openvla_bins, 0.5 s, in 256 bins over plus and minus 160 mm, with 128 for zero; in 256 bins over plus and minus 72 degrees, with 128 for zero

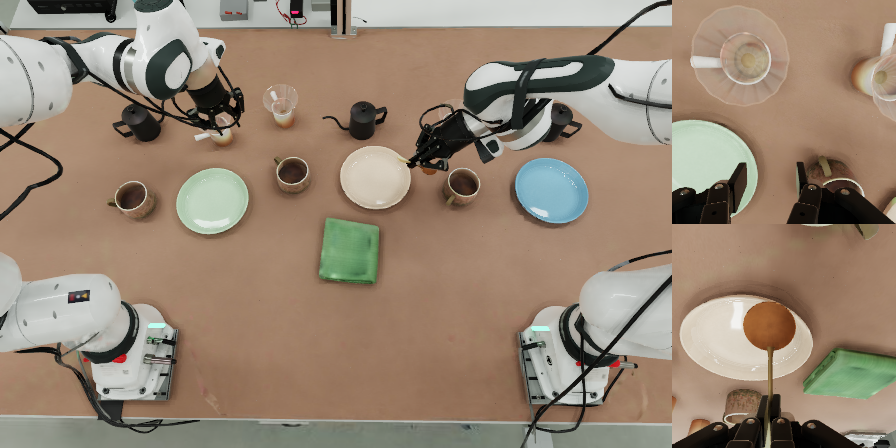R 192 -153 1006, -63 40 67, 20 91 -36, 7. L -273 -248 1018, 13 39 91, 89 -44 7, 46. Camera 1041, -1 -35 -94

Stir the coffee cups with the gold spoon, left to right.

211 137 129 120 96 126 0 21 108 152 128 143 185 133
